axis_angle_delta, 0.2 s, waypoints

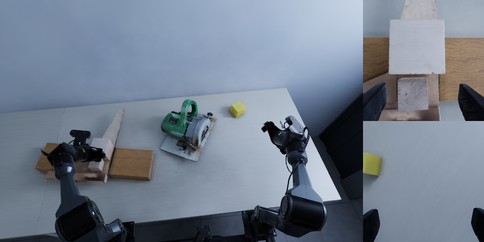R 315 -409 196, 52 -13 -84, -74 -55 -38, 98. L 313 391 196, 42 -10 -90, -20 -98 1, 79. Camera -125 32 1053, 55 -4 -83, -9 -100 -2

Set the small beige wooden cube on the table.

right position: -1.5 -1.4 0.2; rotation: -0.99 0.13 -0.09 3.5; gripper: 10.0
left position: -2.6 1.1 -0.4; rotation: 0.30 0.91 0.28 1.6; gripper: 8.0
